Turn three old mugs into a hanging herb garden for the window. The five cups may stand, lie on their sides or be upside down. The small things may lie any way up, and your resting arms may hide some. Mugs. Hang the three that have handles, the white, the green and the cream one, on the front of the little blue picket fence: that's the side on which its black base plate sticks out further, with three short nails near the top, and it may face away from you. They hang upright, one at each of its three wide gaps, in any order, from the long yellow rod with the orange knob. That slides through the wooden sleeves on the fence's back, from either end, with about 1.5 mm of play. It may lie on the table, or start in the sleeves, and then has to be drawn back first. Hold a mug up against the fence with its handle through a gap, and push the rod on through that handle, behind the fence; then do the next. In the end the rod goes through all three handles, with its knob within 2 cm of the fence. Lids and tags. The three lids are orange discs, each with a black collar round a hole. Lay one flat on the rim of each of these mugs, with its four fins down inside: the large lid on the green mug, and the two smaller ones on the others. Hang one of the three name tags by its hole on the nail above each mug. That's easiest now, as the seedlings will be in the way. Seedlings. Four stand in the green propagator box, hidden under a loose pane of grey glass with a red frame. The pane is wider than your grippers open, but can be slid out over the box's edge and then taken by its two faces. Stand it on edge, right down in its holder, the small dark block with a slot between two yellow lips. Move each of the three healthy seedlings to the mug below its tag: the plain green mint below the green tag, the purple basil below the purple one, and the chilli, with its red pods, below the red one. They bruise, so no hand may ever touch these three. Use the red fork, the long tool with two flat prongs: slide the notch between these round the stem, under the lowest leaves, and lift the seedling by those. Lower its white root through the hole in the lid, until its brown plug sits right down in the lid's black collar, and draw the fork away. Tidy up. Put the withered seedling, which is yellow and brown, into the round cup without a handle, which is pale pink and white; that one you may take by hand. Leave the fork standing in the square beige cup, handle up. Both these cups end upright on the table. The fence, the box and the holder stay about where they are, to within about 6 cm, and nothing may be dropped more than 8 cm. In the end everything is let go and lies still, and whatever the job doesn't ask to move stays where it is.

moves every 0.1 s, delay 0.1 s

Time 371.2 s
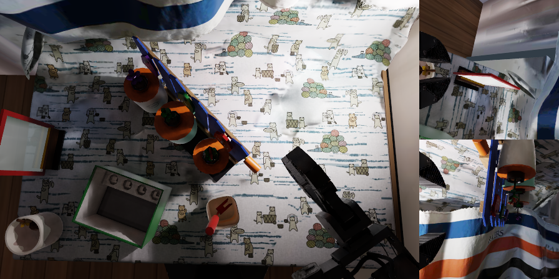C582 R536618261443512582485401504064e587554147 L392626218482562576597499524021e409509147

hold
hold
hold
hold
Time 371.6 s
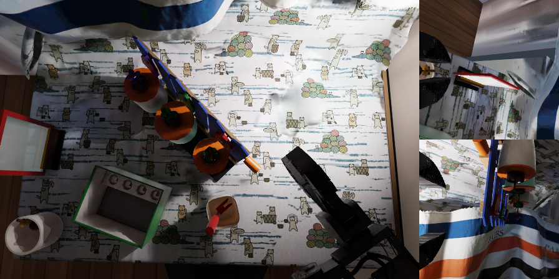C582 R536618261443512582485401504064e587554147 L392626218482562576597499524021e409509147

hold
hold
hold
hold
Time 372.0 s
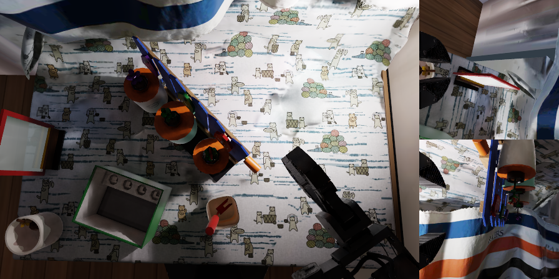C582 R536618261443512582485401504064e587554147 L392626218482562576597499524021e409509147

done
